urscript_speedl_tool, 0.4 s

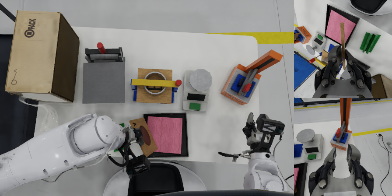R 393 794 68, 16 38 91, 98 1 -17, 31. L -32 790 -11, 42 91 -6, -85 37 -38, 7. Camera 983, 0 99 17, 100 0 0

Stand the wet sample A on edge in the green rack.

speedl(in_tool([0.000, 0.000, 0.000, 0.00, 0.00, 0.00]), a=5) # right
rq_move(185) # right
speedl(in_tool([-0.035, 0.075, -0.028, -0.38, 0.03, 0.07]), a=5) # left
rq_move(251) # left
